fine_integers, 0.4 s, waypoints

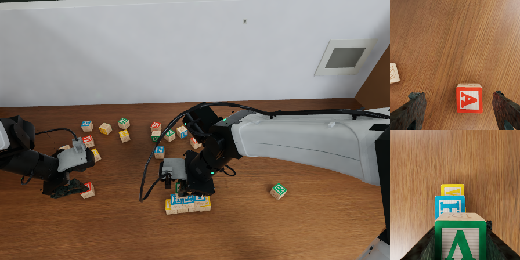R 266 17 99, 1 49 -87, 100 1 2, 29. L 332 297 62, 25 -41 -87, -93 -34 -11, 65. Camera -6 4 569, 71 -5 -70, -6 -100 1
26596,1661,9884,-19251,-19479,-5283,2924,33239,29659,6205,23282,-16725,6825,6546

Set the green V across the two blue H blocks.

25846,1817,9070,-19179,-19535,-4670,1896,33239,29659,6205,23282,-16725,6825,6612
